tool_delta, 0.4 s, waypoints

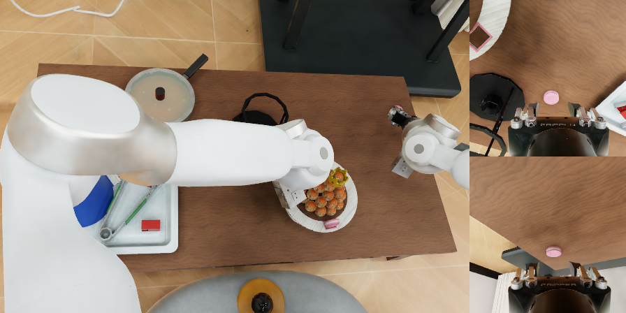R 594 800 527, 32 64 70, -91 0 42, 51. L 117 795 354, -25 90 36, -82 0 -57, 53. Camera 1068, 16 90 41, 98 -18 0

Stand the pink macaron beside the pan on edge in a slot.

R503501504501500501501 L497498545500500500499
